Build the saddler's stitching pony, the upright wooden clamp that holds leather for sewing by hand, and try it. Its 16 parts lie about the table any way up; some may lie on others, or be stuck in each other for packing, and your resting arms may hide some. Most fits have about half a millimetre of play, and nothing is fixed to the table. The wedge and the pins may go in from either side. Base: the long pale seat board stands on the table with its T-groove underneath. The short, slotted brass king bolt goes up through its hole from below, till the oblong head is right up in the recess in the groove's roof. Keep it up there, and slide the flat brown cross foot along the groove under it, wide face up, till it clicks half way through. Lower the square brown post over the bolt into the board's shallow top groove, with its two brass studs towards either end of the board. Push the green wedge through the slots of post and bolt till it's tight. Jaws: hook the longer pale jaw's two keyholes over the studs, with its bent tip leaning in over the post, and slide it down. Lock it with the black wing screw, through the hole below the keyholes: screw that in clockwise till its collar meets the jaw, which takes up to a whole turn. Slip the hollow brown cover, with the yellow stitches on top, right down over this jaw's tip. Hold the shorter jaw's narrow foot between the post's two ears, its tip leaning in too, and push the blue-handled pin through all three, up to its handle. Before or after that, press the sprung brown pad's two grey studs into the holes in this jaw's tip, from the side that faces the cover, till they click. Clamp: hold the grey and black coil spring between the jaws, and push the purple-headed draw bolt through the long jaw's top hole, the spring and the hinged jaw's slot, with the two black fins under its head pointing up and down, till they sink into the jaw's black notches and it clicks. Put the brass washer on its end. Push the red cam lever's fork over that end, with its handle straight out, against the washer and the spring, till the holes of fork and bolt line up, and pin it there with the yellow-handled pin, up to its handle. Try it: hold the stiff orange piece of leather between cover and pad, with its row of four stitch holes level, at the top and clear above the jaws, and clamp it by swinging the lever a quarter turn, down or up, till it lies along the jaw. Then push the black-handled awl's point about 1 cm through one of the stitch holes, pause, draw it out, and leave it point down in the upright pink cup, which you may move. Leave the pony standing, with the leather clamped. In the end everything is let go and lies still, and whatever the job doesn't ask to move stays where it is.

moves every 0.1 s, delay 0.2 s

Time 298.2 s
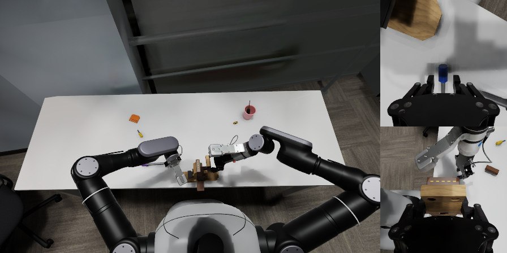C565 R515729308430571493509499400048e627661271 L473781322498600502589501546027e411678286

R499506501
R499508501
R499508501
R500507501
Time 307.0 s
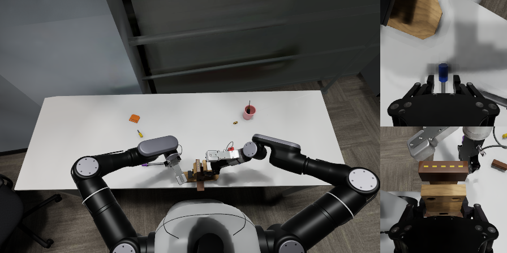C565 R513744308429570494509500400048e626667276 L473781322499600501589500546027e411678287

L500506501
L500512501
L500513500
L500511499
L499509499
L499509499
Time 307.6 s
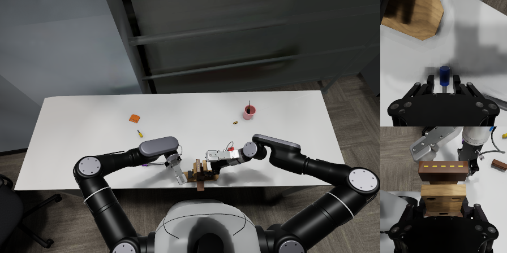C565 R513743308429570494509500400048e626667276 L474785322499600501589500546027e412680287

L499509500
L499508500e504499502
L499508500e503499502
L499505501
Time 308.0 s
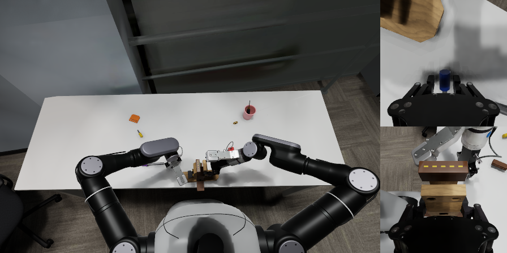C565 R513743308429570494509500400048e626667276 L474789322500600501589500546027e413681288

L499502500500499500472
L499501500500499500472
L499501500500500500483
L500501499500500500485
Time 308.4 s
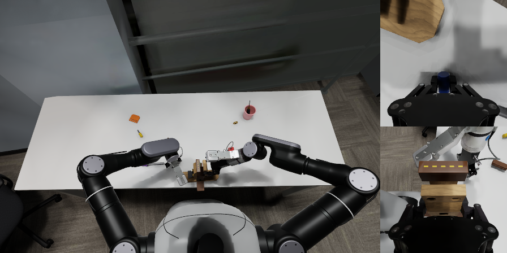C565 R513743308429570494509500400048e626667276 L473789322499600501589500546016e413681288

L499501499500500500485
L499501499500500500485
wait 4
L500482499
L500463499
L504451504498495496490
L505450504496489492490
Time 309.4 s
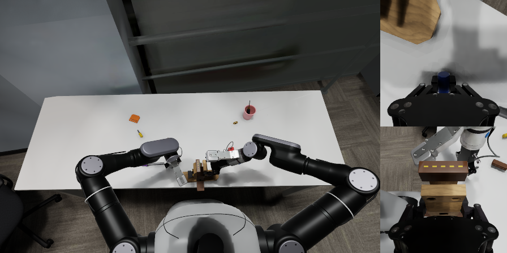C565 R513743308429570494509500400048e626667276 L473783321499600500589501546016e411679287

L505451505495486490490
L505452505494485490490
L506453507493484491490e493480489
L507454508493484491490e496478490
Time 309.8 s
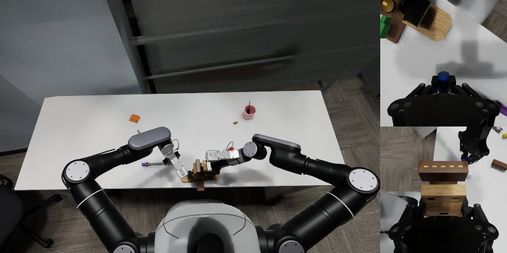C565 R513743308429570494509500400048e626667276 L475765321512599492579496561015e406672282

L506456508494484493490
L506458507493484493490
L509461507492484492490
L509463507492484492490
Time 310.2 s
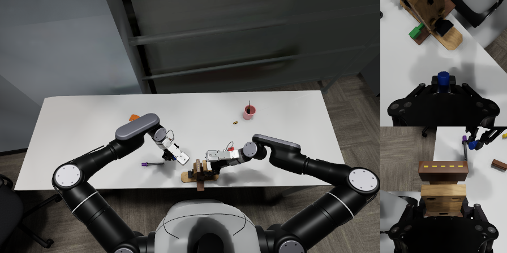C565 R513743308429570494509500400048e626667276 L479746323528595484559496580015e404666278

L509466506492485492490e502484495
L510468506491485493490e504483496
L509472508491485495490
L511475507490485494490
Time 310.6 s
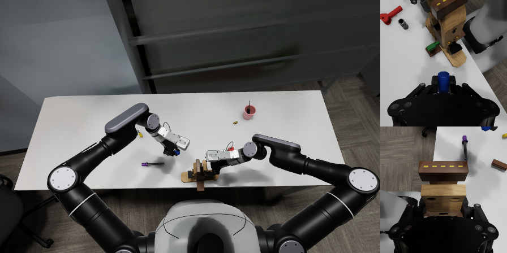C565 R513743308429570494509500400048e626667276 L482734324541589479542502591015e404663277

L512477506490485493490
L512479505490486494490e503493500
L512482505489486494490e504493500
L511485507489486495490
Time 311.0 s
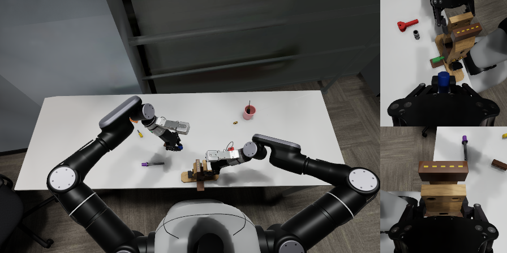C565 R513743308429570494509500400048e626667276 L487724326555580476521515597015e405662277

L511489506488486495490
L513490505488486494490
L513492505488487494490
L512494505487487494490
